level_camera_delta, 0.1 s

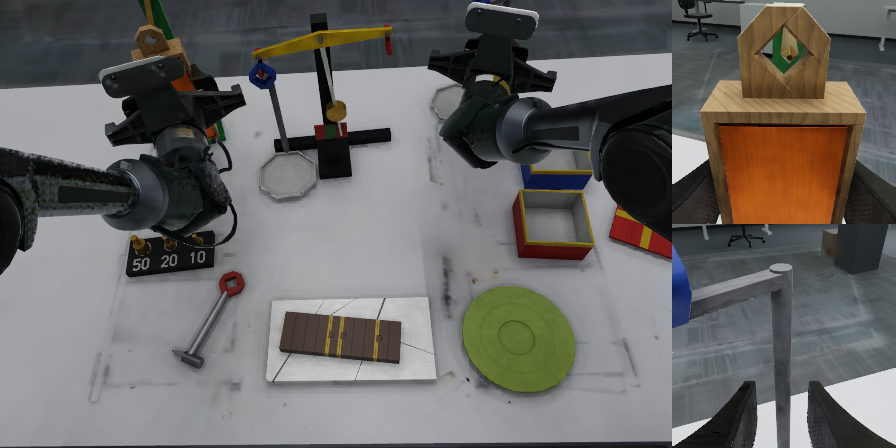R 195 459 565, 31 24 92, 95 3 -32, 27. L -238 409 471, -30 14 94, 95 -3 31, 59. Camera 569, -6 85 52, 100 7 0

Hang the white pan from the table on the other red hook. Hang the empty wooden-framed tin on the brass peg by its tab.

R505499511500499498501 L496502516498502502490
